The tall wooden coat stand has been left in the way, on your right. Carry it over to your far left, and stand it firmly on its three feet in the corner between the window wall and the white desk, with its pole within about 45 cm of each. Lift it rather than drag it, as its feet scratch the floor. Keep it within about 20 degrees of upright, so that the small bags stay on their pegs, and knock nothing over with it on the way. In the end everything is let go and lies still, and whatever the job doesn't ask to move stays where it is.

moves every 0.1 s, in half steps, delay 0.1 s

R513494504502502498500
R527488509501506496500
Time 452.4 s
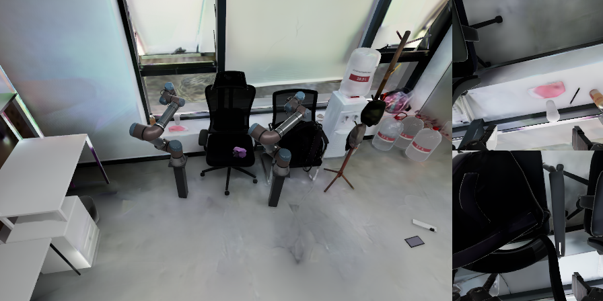C543 R667842749501588547400498506087 L390841776503588547400498508088

R552474515505510491500
R574464523506516487500
R603448529508522483500
R627438534510528481500
R652424537513534476500
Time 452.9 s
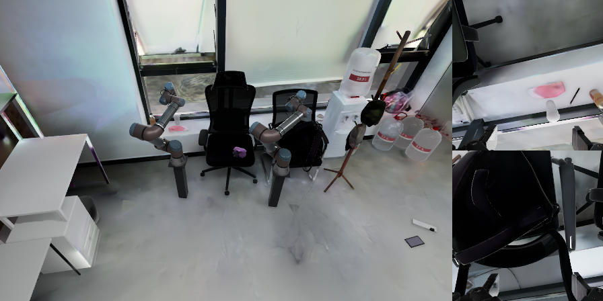C543 R675838752508587549401503511087 L390841776503588547400498508088

R670414539515538474500
R684404537517540472500
R692400534519542471500
R695396527520542469500
R696392521522544469500
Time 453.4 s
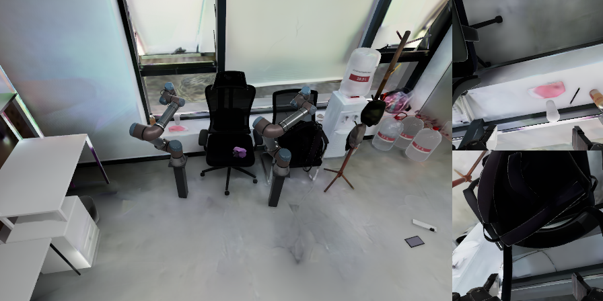C543 R700826757529581551406514531087 L390841776503588547400498508088

R697390513522544469500
R696388507524544469500
R695386499524544471500
R695386493526546470500
R694384485528546468500
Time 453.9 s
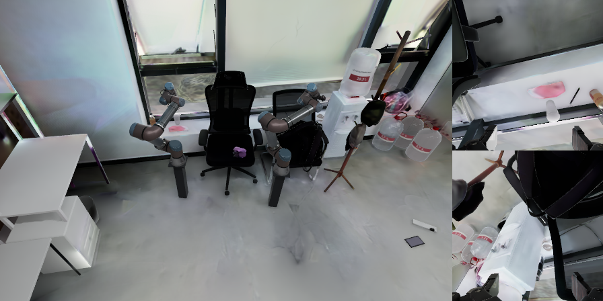C543 R730810760552568551418523553087 L390841776503588547400498508088

R691382480530546468500
R690382472530546468500
R687380464532546468500
R686380454534546465500
R683378446536546465500
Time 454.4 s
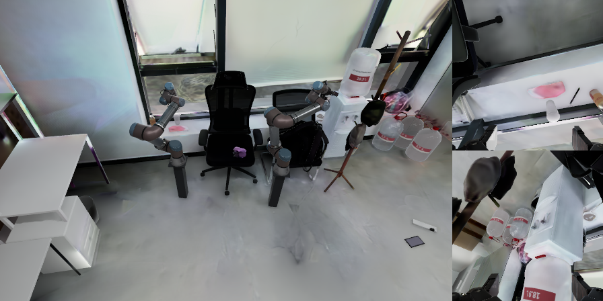C543 R755794757572553546436525572087 L390841776503588547400498508088

R679378437538546463500
R676378427540546463500
R667382418540544463500
R660386413541544460500
R644396411540540463500
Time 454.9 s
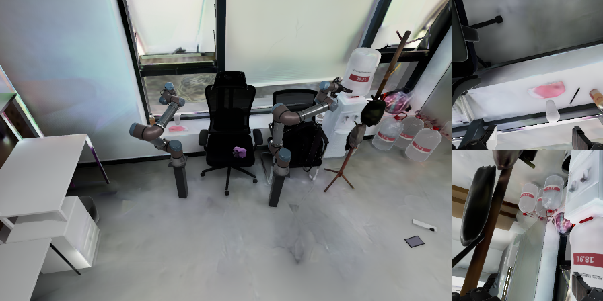C543 R785775748590527533462519591087 L390841776503588547400498508088

R628406411538538465500
R606422418534532467500
R589434424531528472500
R569448437523522477500
R554458449520516481500
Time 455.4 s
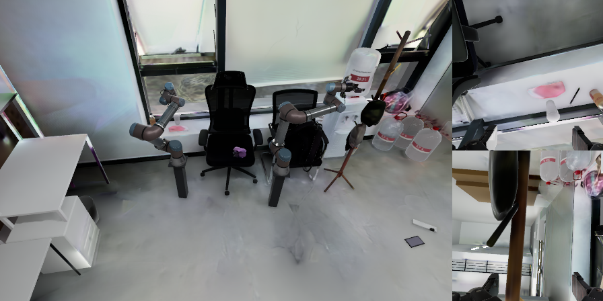C543 R804761735598506518482506598087 L390841776503588547400498508088

R536472465513512488500
R521482477509506493500
R512490486505504495500
R507494493
R503496496
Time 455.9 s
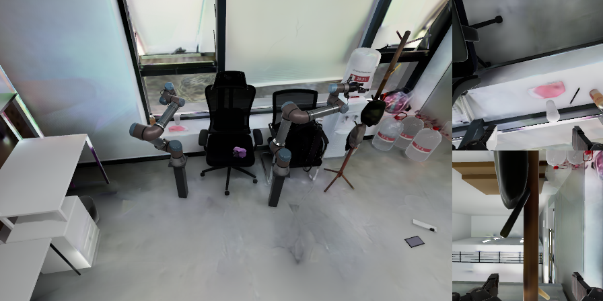C543 R809757730599499513487500599087 L390841776503588547400498508088

R502498498
hold
hold
hold
hold
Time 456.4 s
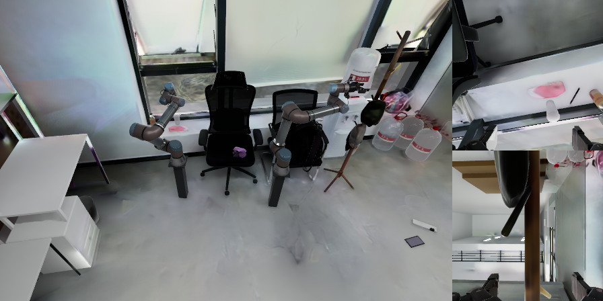C543 R809757730599498512488499599087 L390841776503588547400498508088

R512498502
R525498503
R556496509
R582494512
R613494518
R636494521
R650496521
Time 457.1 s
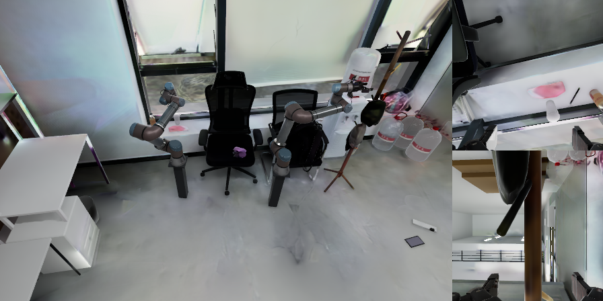C543 R816756731599498512488499599087 L390841776503588547400498508088

R656498522
R648500519
R637500519
R619502515498498500480
R602502513498498500480
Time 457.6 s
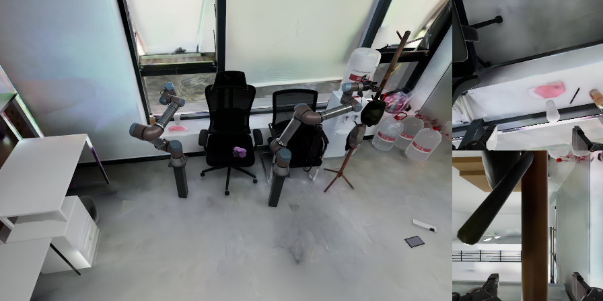C543 R841755734599498512488499599087 L390841776503588547400498508088

R580502512498498500480
R562502508
R539502507500500500460
R523502505500500500460
R512502502500500500460
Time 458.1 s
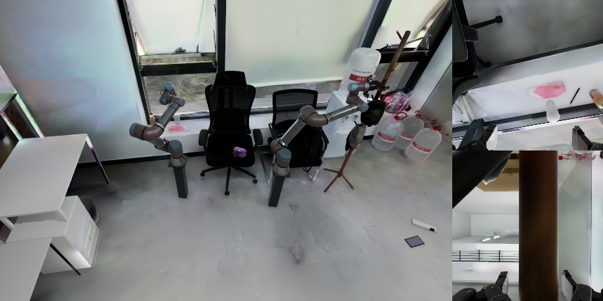C543 R852755735599497512488500599067 L390841776503588547400498508088

R506502501500500502460
R504502501500500502460
R502502502500500502461
R502502502500500500461
R500502502500500500461
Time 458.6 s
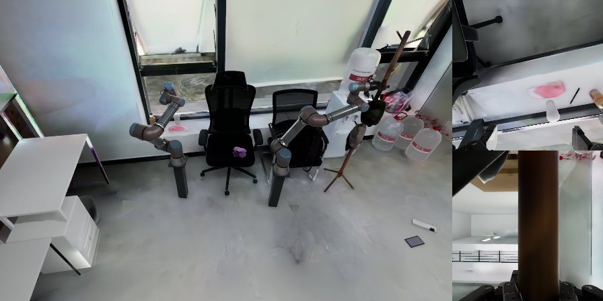C543 R853755736599498512488500599039 L390841776503588547400498508088

hold
hold
hold
hold
hold
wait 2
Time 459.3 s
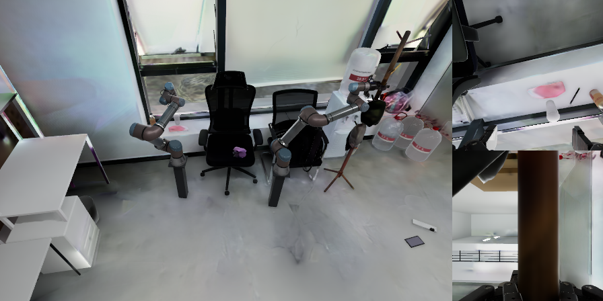C543 R853755736599497512488500599039 L390841776503588547400498508088

hold
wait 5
R500502500500500500516
R500502500500500500516
R500502500500500500516
R500502500500500502516
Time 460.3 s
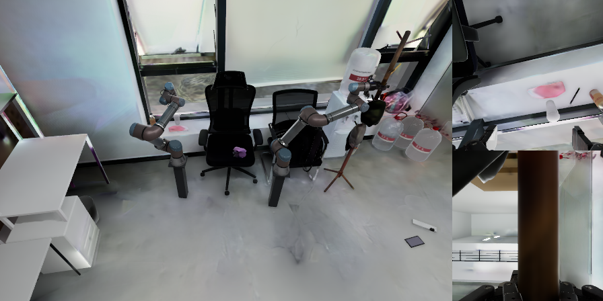C543 R853755736599497512488500599039 L390841776503588547400498508088

R500502500500500502514
hold
hold
R498494500
R498494498
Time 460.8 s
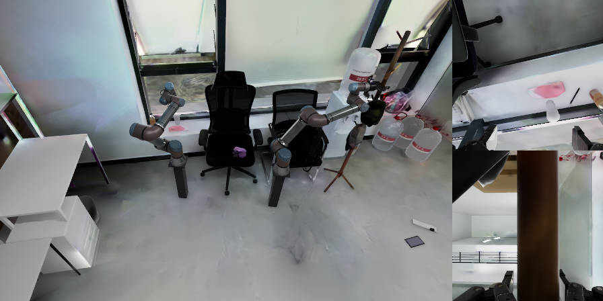C543 R854756736599498512488500599055 L390841776503588547400498508088

R498494498
hold
hold
R492498499
R484500498
R477502497
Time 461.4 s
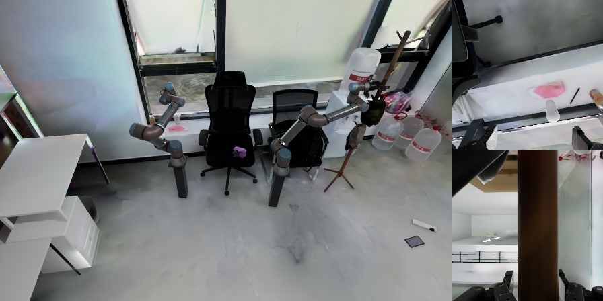C543 R853755736599498512488499599054 L390841776503588547400498508088

R473504497
R478504499500500500460
R484504500500500500460
R492504499500500500460
R496504501
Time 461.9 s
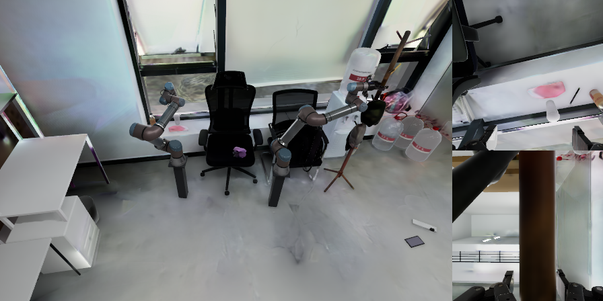C543 R850755735599498512488499599048 L390841776503588547400498508088

R500504500498500500460
R500504500498500500464
R502504502498500500464
R502504500500500500464
R502504502
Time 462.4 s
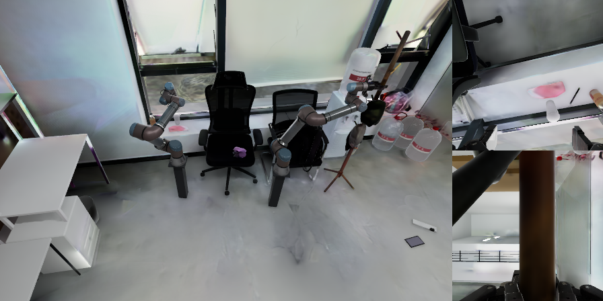C543 R849755735599498512488500599036 L390841776503588547400498508088

R504504499
R504504499
R504504499
R504504499
R504504499
R504504499
R504504499
R504504499
R504504499
R504504499
R504504499
R504504499
R504504499
R504504499
R504504499
R504504499
R504500499
R504498499
R504494499
R504490499
R502486500
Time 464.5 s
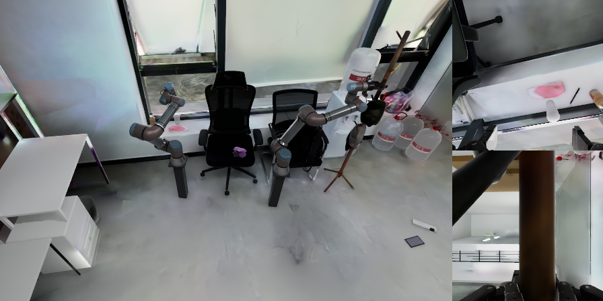C543 R849755735599498512488500599036 L390841776503588547400498508088

R502480500
R500470500
R498460500
R492450497
R485442496
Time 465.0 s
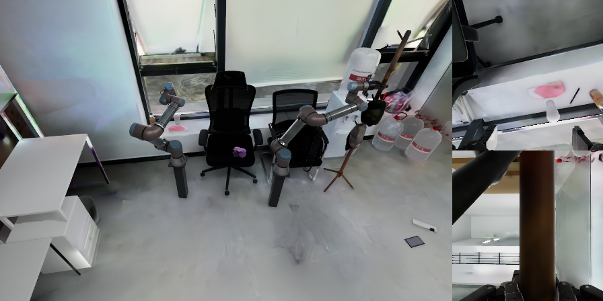C543 R850754736599499512488500599036 L390841776503588547400498508088

R485444496
R481444494
R477444493
R475446493
R471446492
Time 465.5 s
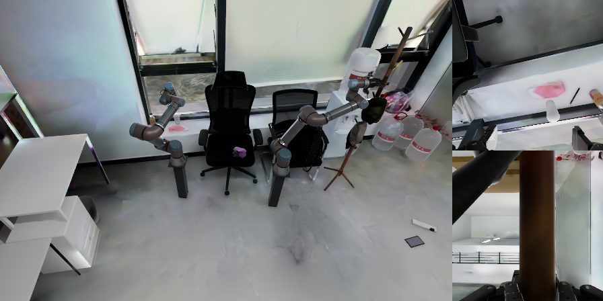C543 R849748735599499512488500599036 L390841776503588547400498508088

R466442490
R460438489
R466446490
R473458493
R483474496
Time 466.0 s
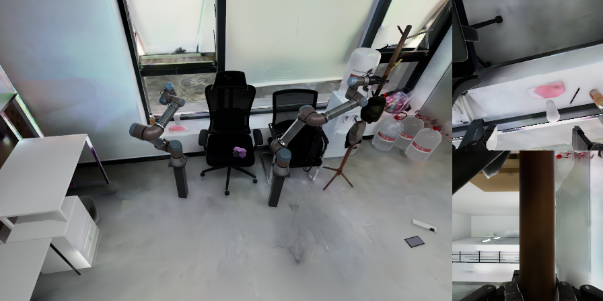C543 R845741734599498512488500599036 L390841776503588547400498508088

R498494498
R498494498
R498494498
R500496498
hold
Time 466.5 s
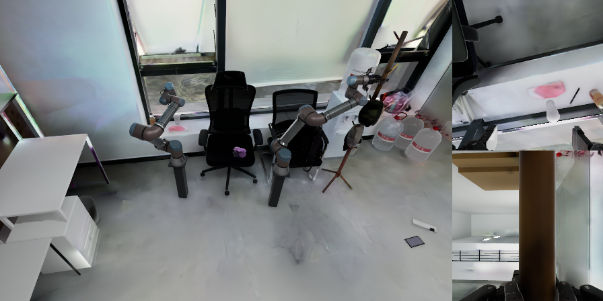C543 R843740734599498512488500599036 L390841776503588547400498508088

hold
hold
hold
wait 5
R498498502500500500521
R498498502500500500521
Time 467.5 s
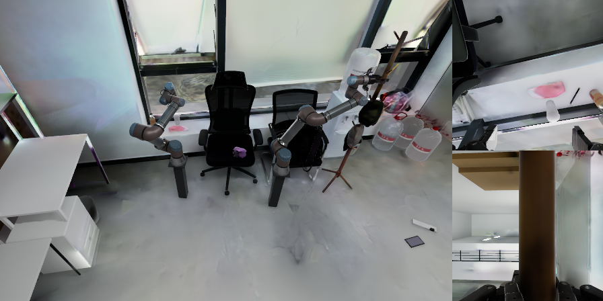C543 R844740734599498512488499599036 L390841776503588547400498508088

R498498502498500500521
R498500502498500500521
R500504502498500502518
R504514503
R504514503
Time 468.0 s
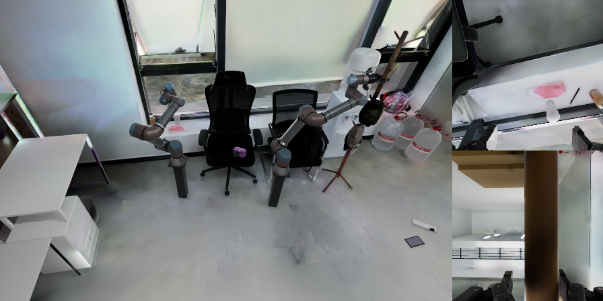C543 R843738733599496512488500599057 L390841776503588547400498508088

R504512501
R504508501
R502504500
hold
hold
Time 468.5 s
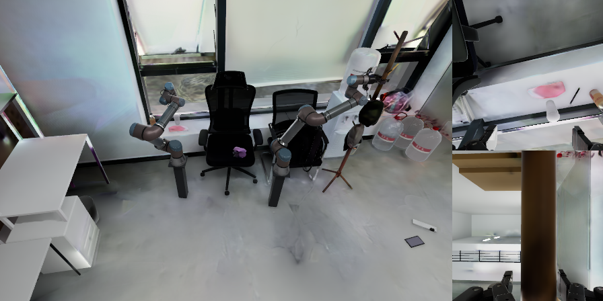C543 R843740734599498512488500599057 L390841776503588547400498508088

hold
R500506500
R500514500
R498532500
R498548500
R498562500
R498570500
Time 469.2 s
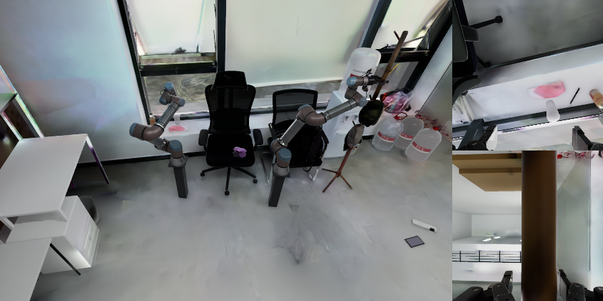C543 R844743734599498512488500599057 L390841776503588547400498508088

R496566501
R496562501
R496548501
R498536500
R498522500500500498460
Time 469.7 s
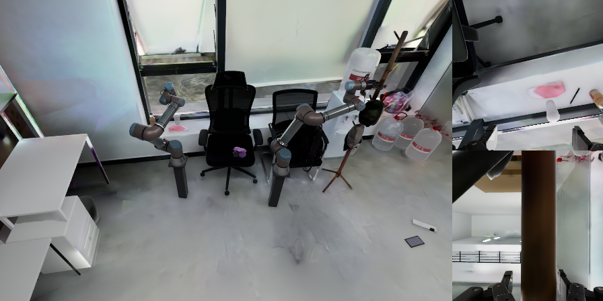C543 R844753734599498512488500599057 L390841776503588547400498508088

R498512500500500498460
R498506500500500498460
hold
R498500500500500500460
R498500498500500500463
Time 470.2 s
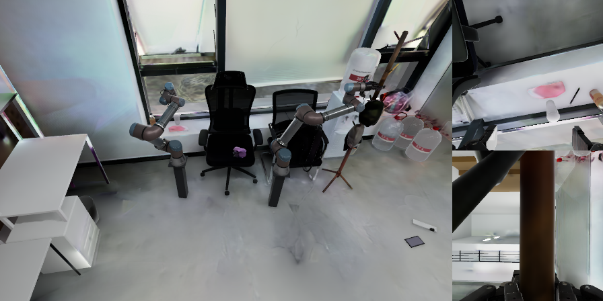C543 R843755734599498512488500599036 L390841776503588547400498508088

R500500498500500500463
R500500498500500500463
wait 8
R502496500
R502494500
R502490500
R502486500
R500480498
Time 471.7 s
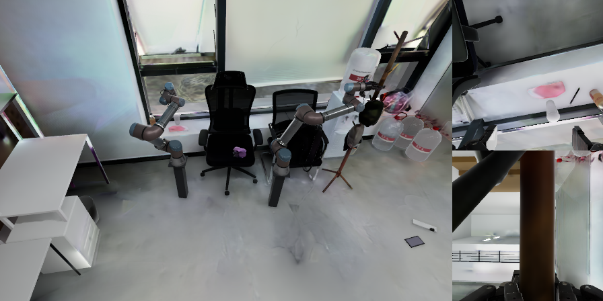C543 R843755734599498512488500599036 L390841776503588547400498508088

R498476498
R498466498
R496456499
R494446497
R494440497
